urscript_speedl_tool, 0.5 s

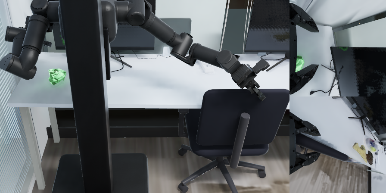R 591 1027 1548, 54 73 41, 44 16 -88, 60. L -594 920 1923, 21 56 80, 97 2 -26, 108. Camera 1131, 0 56 83, 100 0 0

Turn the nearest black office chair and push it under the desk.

speedl(in_tool([0.000, 0.001, -0.001, 0.01, 0.00, -0.01]), a=5) # right
rq_move(37) # right
speedl(in_tool([0.000, 0.000, 0.000, 0.00, 0.00, 0.00]), a=5) # left
rq_move(0) # left
